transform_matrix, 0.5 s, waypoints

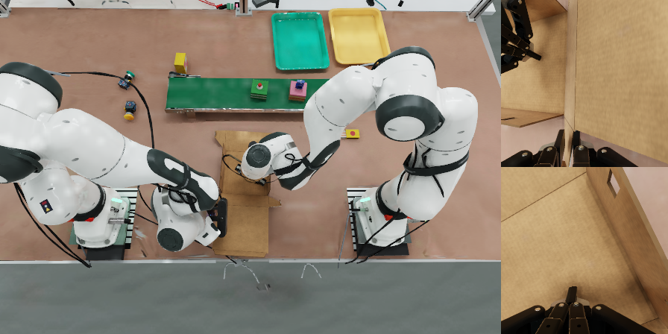R 109 -26 16, 12 6 -99, -51 -85 -11, 0. L 1 104 67, 46 -22 -86, -88 2 -47, 14. Camera -224 -12 1124, 33 -2 -95, -1 -100 1
right matrix: 0.853 -0.509 0.120 0.109 -0.518 -0.854 0.058 -0.026 0.073 -0.112 -0.991 0.016; gripper: 0.000
left matrix: -0.122 -0.882 0.456 0.001 -0.974 0.019 -0.224 0.104 0.189 -0.472 -0.861 0.067; gripper: 0.014

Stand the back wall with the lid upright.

right matrix: 0.857 -0.504 0.105 0.104 -0.511 -0.858 0.048 -0.028 0.066 -0.095 -0.993 0.008
left matrix: -0.123 -0.883 0.453 0.001 -0.975 0.022 -0.221 0.105 0.185 -0.469 -0.864 0.065
